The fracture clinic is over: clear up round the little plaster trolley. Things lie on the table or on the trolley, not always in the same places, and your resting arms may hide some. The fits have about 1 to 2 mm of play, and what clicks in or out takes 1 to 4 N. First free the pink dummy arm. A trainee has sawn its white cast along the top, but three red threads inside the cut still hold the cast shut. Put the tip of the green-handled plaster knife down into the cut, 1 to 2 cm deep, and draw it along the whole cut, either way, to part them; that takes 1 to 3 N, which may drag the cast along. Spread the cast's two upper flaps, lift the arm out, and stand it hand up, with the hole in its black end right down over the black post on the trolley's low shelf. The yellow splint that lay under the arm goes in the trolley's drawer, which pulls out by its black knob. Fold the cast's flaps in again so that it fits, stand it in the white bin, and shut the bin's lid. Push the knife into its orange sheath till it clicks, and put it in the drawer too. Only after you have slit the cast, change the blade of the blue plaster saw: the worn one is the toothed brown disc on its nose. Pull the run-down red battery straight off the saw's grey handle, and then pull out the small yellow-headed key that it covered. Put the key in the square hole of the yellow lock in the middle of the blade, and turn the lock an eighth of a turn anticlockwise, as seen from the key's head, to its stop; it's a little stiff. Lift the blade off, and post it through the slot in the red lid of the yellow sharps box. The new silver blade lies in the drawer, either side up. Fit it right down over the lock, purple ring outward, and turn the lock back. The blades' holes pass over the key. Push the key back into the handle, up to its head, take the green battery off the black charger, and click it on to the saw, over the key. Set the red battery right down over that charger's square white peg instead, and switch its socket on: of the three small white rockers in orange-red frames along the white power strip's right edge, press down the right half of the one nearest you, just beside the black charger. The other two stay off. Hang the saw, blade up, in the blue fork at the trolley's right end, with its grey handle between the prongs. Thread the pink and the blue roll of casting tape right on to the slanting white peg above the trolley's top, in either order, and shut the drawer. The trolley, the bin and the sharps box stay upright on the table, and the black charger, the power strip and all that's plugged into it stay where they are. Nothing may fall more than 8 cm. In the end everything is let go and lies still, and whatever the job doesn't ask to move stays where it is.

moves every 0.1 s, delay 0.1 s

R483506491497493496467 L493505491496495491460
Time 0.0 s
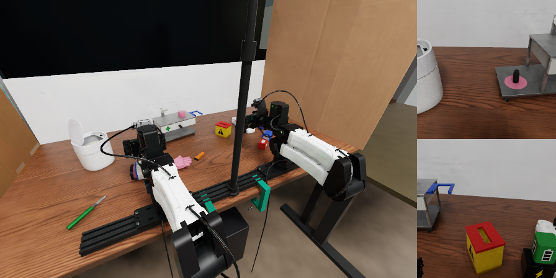C530 R549582450447508585585495553095 L434585394448514584585508551094

R466512482494485493467 L485511482493489483460
R451517474492479490484 L478508473492484475460
R447514472494477489500 L476503471494482472478
R443509471497476489500 L477503471496481469489
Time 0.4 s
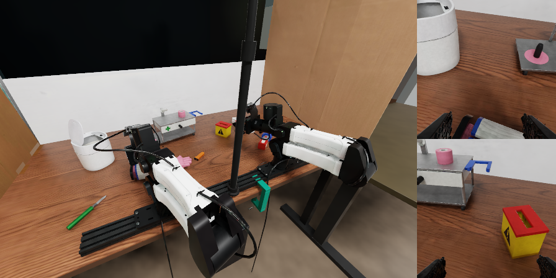C530 R535590442431522569570496571063 L428592386441537572577499564040

R442507471497475489500 L480505474498481468500
R440507470497474488500 L480505476500480468500
R438507470498473489500 L479505477501479469500
R435505468499471491500 L478505477503477470500
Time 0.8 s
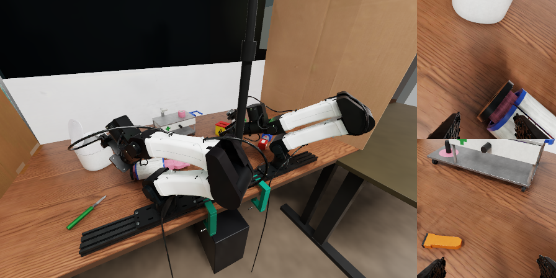C530 R516598431419539543545494589063 L420598374444566550551480583034

R433505465498469492500 L477505477504476471500
R432505463498467492500 L476504476505474472500
R430503462498466494500 L475504476505473472500
R431504460498465494500 L475504476506472473500
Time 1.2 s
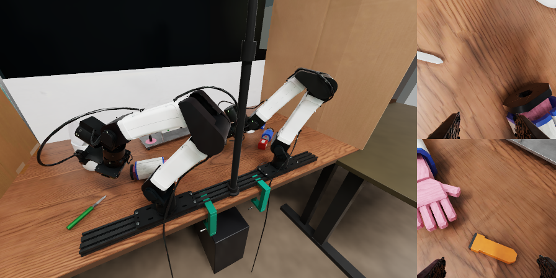C530 R496605420417554514514496599063 L414603364460585535514468594034

R432508458498464493500 L474505476507471474500
R443505463499468496500 L474506475507470474500
R453500470499473499500 L474506476508469474500
R464501478500482501500 L474507476508468474500
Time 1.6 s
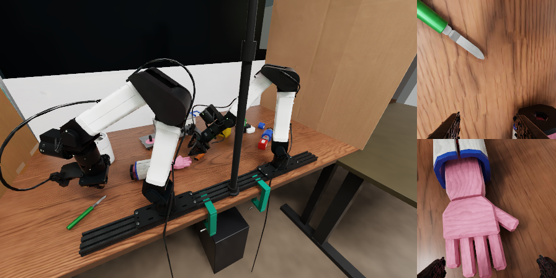C530 R477612410425565486482501598063 L408608354482594528471467590034

R467505482500488503500 L474508476508468474500
R478503488500493503500 L474509476509467475500
R485497493500496504500 L474509476509467475500
R489490497501497505500 L475509476510466474500
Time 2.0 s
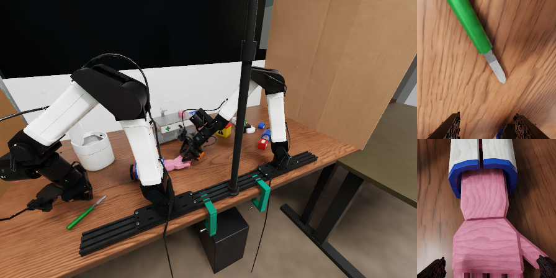C530 R470616405428566478472503596063 L401613345503595532434478571034

R489489497501497505500 L474510477510466474500
R490490496501497504500 L477509481508471479500
R490490497501497504500 L480507486507476484500
R492492497500497503500 L487502493505484491500
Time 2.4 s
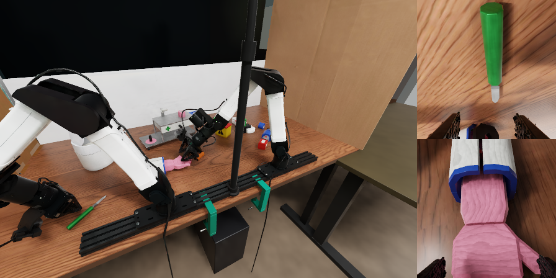C530 R468615405427565477472502596063 L395616337518589543411496545034

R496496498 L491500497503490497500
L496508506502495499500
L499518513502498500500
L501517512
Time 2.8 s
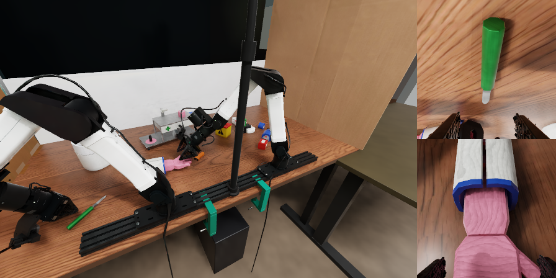C530 R467613404426563476470501595063 L392618336517587546407499536034

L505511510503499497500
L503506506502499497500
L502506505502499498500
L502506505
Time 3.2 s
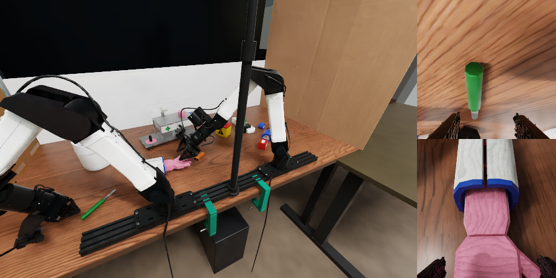C530 R467613404426563476469501595063 L392620337516587546406499535034

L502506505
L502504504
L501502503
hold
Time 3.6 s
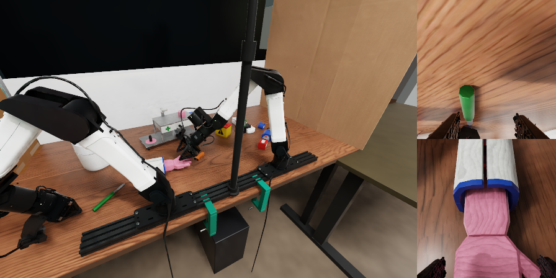C530 R467613404426563476469501595063 L393621338517587547406500535034

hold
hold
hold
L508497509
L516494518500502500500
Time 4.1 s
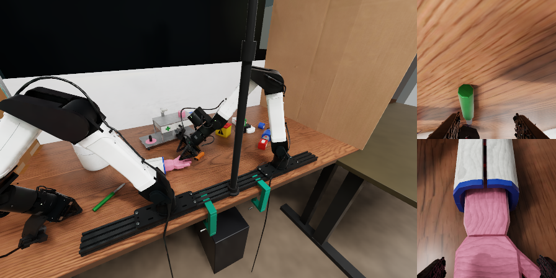C530 R467613404426563476469501595063 L393622339517586548406500535034

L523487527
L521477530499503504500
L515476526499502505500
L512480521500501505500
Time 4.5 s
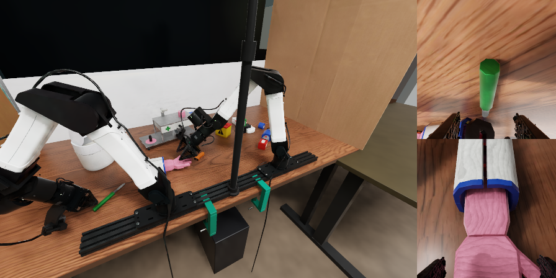C530 R467613404426563476469501595063 L402621348523585547408503539034

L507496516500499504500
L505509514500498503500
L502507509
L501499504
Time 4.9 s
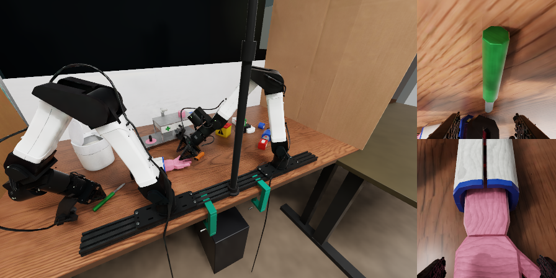C530 R467613404426563476469501595063 L405622354521586547408501540034

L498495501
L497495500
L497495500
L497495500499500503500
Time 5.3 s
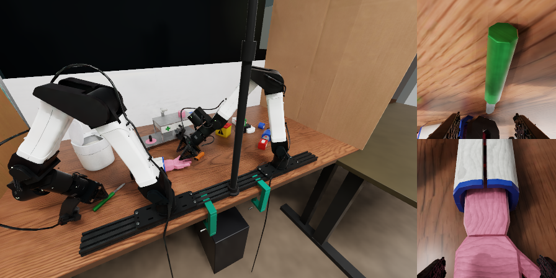C530 R467613404426563476469501595063 L406622355521585547408502538034

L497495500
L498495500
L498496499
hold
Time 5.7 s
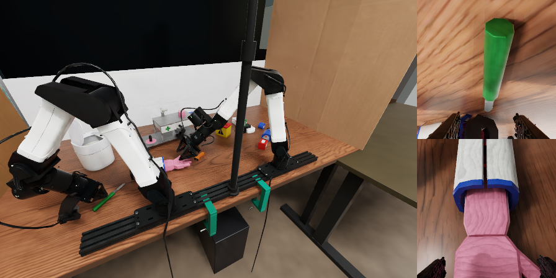C530 R467613404426563476469501595063 L405621355520586547408501538034

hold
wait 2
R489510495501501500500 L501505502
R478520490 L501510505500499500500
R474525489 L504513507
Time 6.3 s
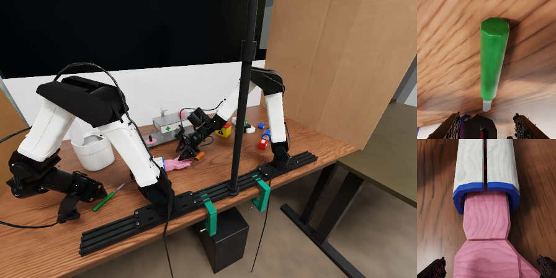C530 R465615403426563475468500595063 L405622355519586547408499538034

R477524493501503499500 L505514508
R485512499501503500500 L506515508
R492504502500503500500 L506515508501499497500
R497500503 L507515507501499496500
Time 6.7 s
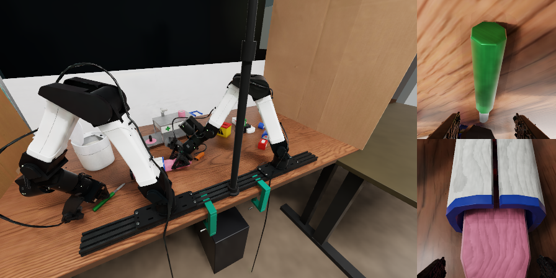C530 R458622399427564476468499595063 L405625357517587546408497538034

R498499503 L507515507501499496500
R499500503 L508516507501499495500
R499500503 L509515507501499494500
R499500502 L508512505501499494500
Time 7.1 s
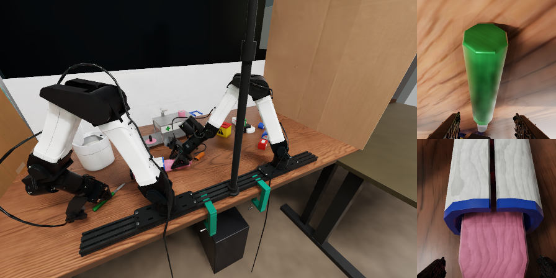C530 R458622400426563476469499595063 L406628359516588545408497538034

R499500502 L506509503502499495500
L505508502502499496500
L505508502502499496500
L506508501501499496500
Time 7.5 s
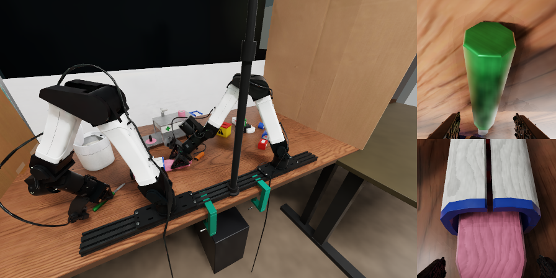C530 R458622400426564477470500595063 L406629360516587546408497538034

L505507501501499496500
L504505501501499496500
L502503501
hold
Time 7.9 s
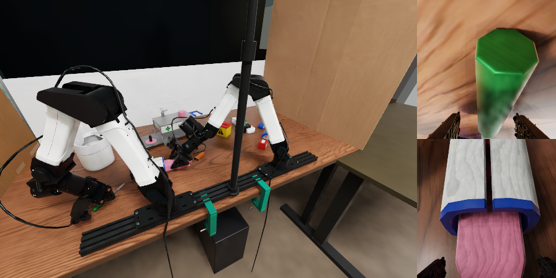C530 R458622400426564477470500595063 L407630360518586547407499538034

hold
hold
L500502499
R500500500501500500476 L500502499499501500472
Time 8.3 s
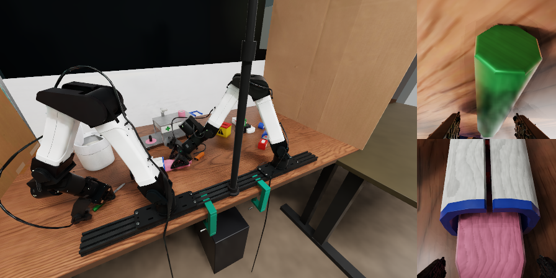C530 R458622400426564477470500595063 L407630360519586548407500537034

R500500500501500500476 L500501498499501500472
R500500500501500500481 L500502497499501500489
R500500500501500500481 L500502497498501500493
R500500500501500500481 L500502498498501500493
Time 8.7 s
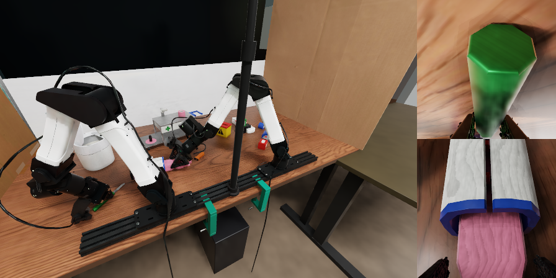C530 R458622400426563477470500595059 L407630361518586548407499537014

L500501498499501500493
L501481500
L501460501
L498439515499504505490
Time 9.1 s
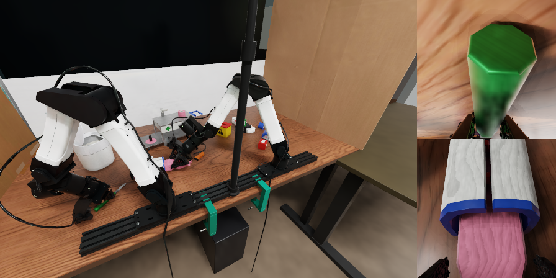C530 R458622400426563477470500595059 L410629360523585547407505537015

L488424528500507515490
L492420539500512520490
L499422542501515521490
L507429542501522525490
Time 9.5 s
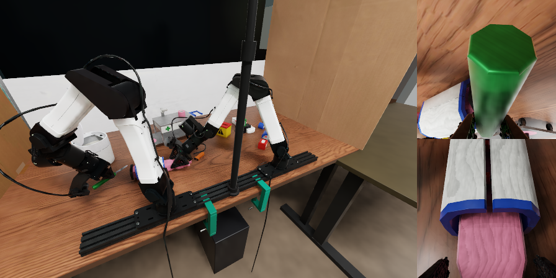C530 R458622400426564477470500595059 L411608369522587543412498548015

L511434540502527529490
L514444533502531531490
L515452527502533533490
L516462521502535533490
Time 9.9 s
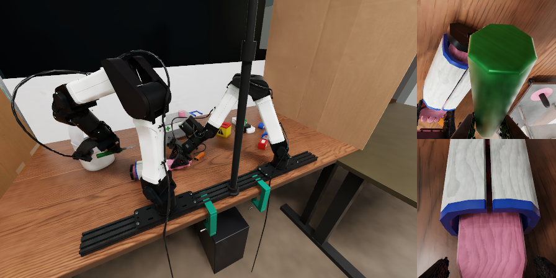C530 R458622400426564477470500595059 L416591383511591540434477571015

L517468518502536534490
L516474515503536535490
L519480512502537535490
L522488508502536534490
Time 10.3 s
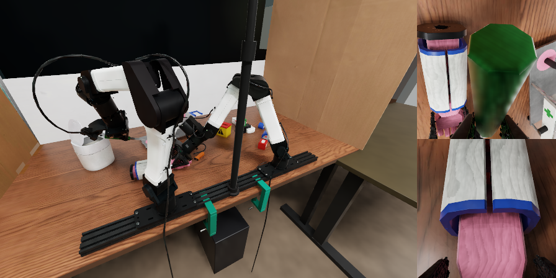C530 R458622400426564477470500595059 L422582391496591541474459588015

L521490507503536535490
L522494504503536535490
L522495504503536535490
L522498503504535535490
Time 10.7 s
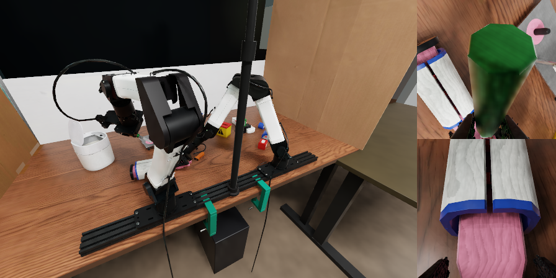C530 R458622400426564477470499595059 L430581395483585550522454586015

L522500504505535536490
L524504502506534537490
L525507501507533537490
L525510500509532537490
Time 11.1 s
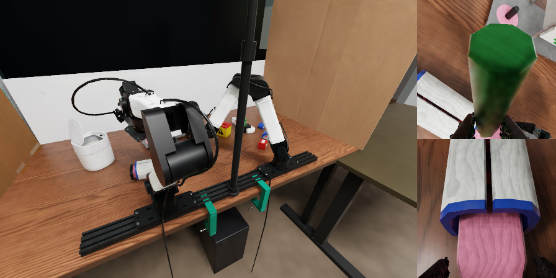C530 R458622400426564477470499595059 L438584398476573564565463566015

L525510500509531537490
L521508499508527532490
L517504500507522527490
L509499501504514519490
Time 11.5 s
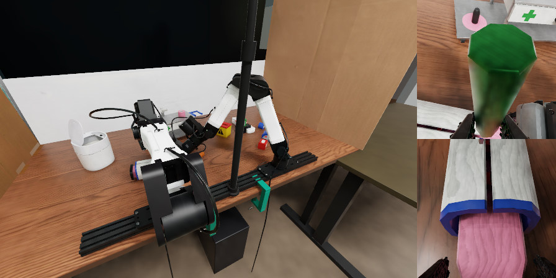C530 R458622400426564477470499595059 L446588398476557579591483539015

L506496501503509512490
L500505500503504506490
L498518499504502503490
L498516499503502502490
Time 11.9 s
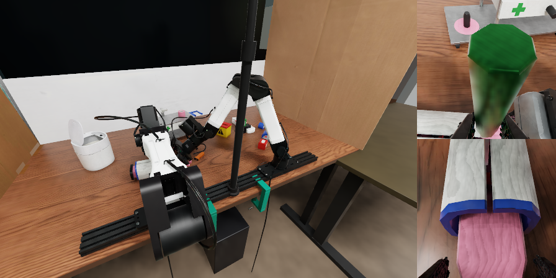C530 R458622400426564477470499595059 L448591398477554581594492532015

L500505499503503501490
L502493502505503502490
L503492502505503503490
L502492502504503503490
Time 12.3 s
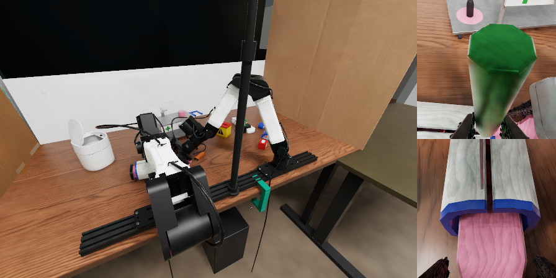C530 R458622400426564477470499595059 L447596398477554581594491532015

L502492502504503503490
L502494502503503502490
L501495501502502502490
hold
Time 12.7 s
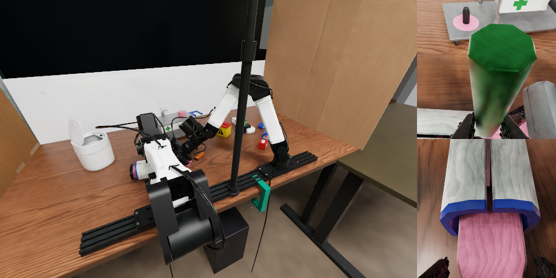C530 R458622400426564477470499595059 L448594398478552583595492530015

hold
hold
hold
L498503499501499496490
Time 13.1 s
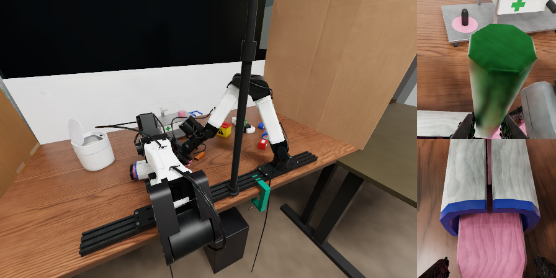C530 R458622400426564477470499595059 L448594398479551583595493529015

L496507499503499493490
L498507499502500493490
L503505500501502495490
L505502501500502496490
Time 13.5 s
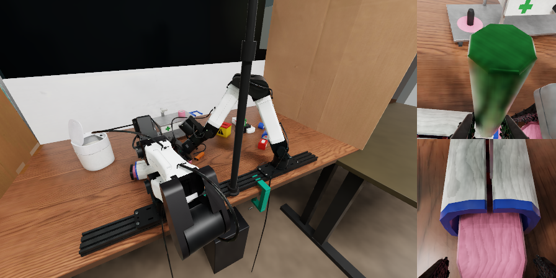C530 R458622400426564477470499595059 L446595398479550584594488531015

L503502501
L502502500
L501503500
L501502500
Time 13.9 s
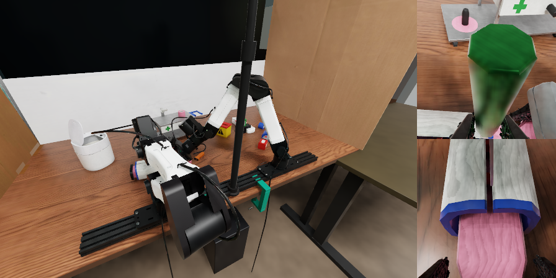C530 R458622400426564477470499595059 L446595398481549585595487529015

L500502500
hold
hold
hold
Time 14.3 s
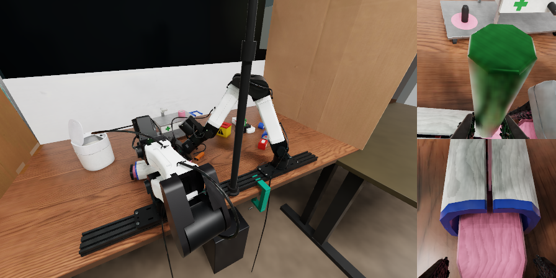C530 R458622400426564477470499595059 L447596398481550584594486530015

hold
L499502499501500498490
L497505498502501496490
L496509498503501493490
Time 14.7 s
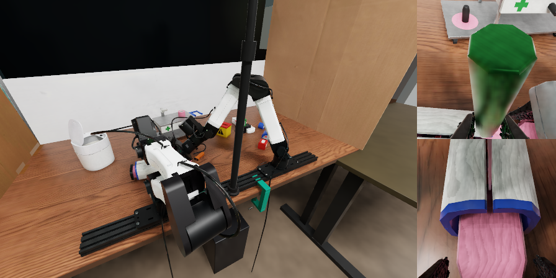C530 R458622400426564477470499595059 L446596398481550584594484531015

L498512498504502492490
L503509500503504494490
L506504501502504497490
L505501502502504499490
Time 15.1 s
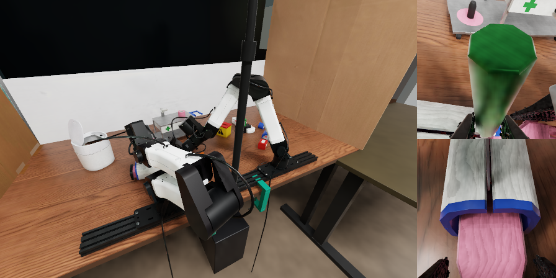C530 R458622400426564477470499595059 L444598397483549586592476531015

L503501501
L502502500
L501502500
hold
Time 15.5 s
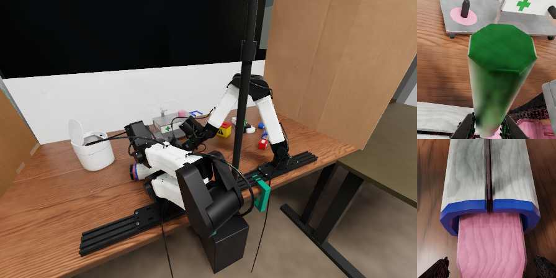C530 R458622400426564477470499595059 L445599397486548586592475529015

hold
hold
hold
hold
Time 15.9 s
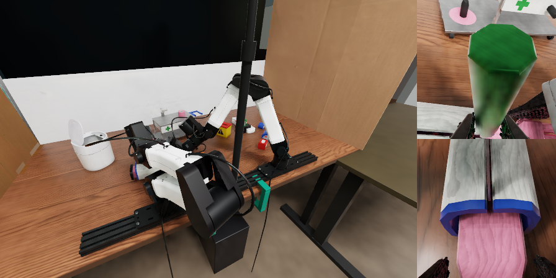C530 R458622400426564477470499595059 L445599397486548587593475529015

L496504499499499498490
L492509499499499495490
L488509497499500495490
L488507495499501496490
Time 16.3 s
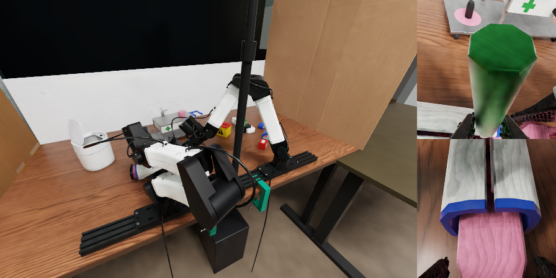C530 R458622400426564477470499595059 L442600397486548586591473530015

L488502495
L484501494
L479501493497499503490
L475500492497498504490
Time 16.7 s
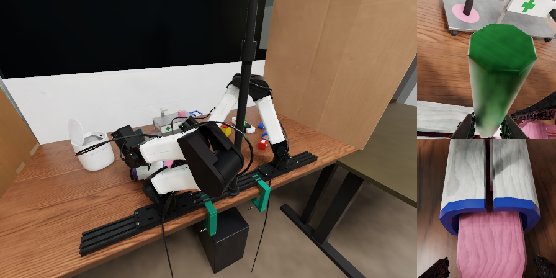C530 R458622400426564477470499595059 L440601396492547588590466526015

R500500502 L472499492496497506490
L476495495498500506490
L476495495498500506490
L476495495499501506490
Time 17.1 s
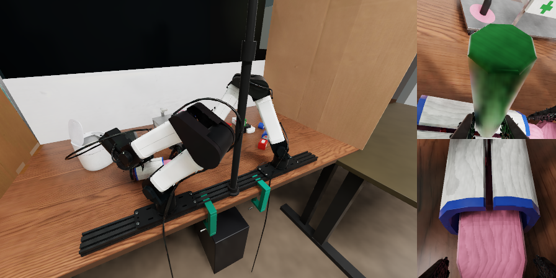C530 R458622400426564477470499595059 L434602393490549587589466529015

L475494495499500507490
L475494494498500507490
L475494494498500507490
L475494495498501506490
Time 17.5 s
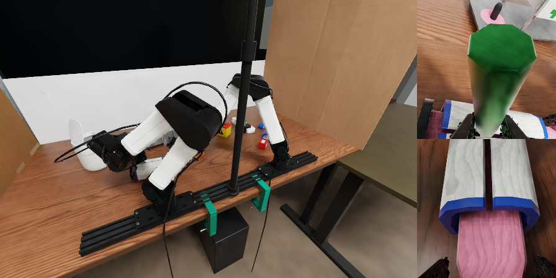C530 R458622400426564477470499595059 L427602391489548587590467530015

L477495495499501505490
L476496494498500505490
L482496496498500505490
L488496498498500504490
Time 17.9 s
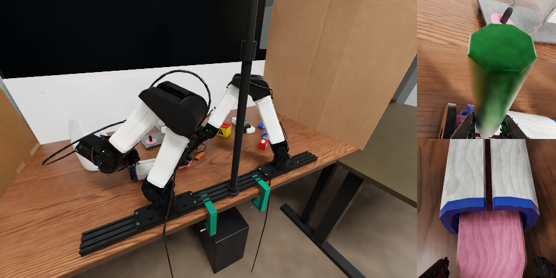C530 R458622400426564477470499595059 L422602389489548587590468529015

L492496499498500503490
L493496499498500503490
L493496499
L493496499
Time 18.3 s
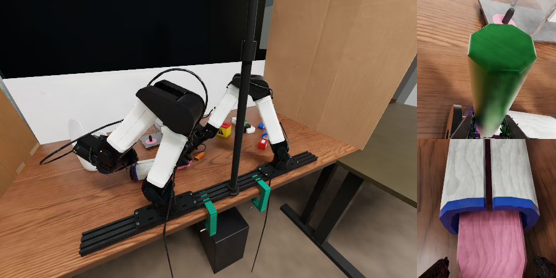C530 R458622400426564477470499595059 L421602389489548587591470529015

L494496500
L497497501
L499498501
hold
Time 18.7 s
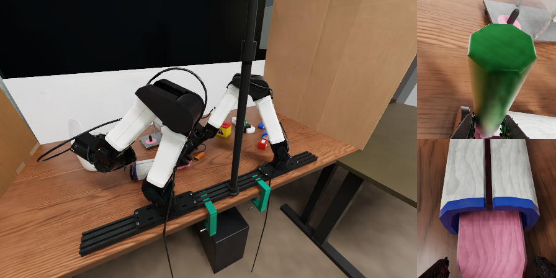C530 R458622400426564477470499595059 L419601389487550586591472530015

hold
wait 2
R500500500499500500517
R500500500499500500516
R500500500500500500513
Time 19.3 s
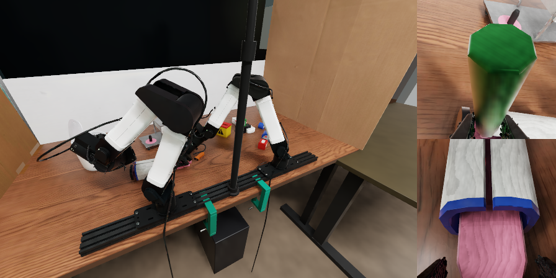C530 R458622400426564477470499595067 L419601389487550586591472530015

hold
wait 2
R511483505 L505499498501499498490
R521465510 L510499496502499496490
R536459526503492499500 L517495492502498498490
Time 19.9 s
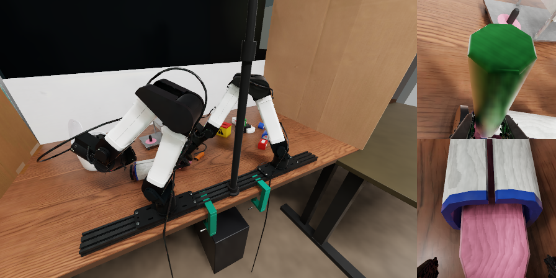C530 R460621400428566477470500595074 L420601389488550586591471530015

R547464539505484498500 L523492489502498499490
R554487547507473496500 L530494485502497499490
R551498548509464496500 L533499482502497498490
R545498549510458500468 L531505481502497499490
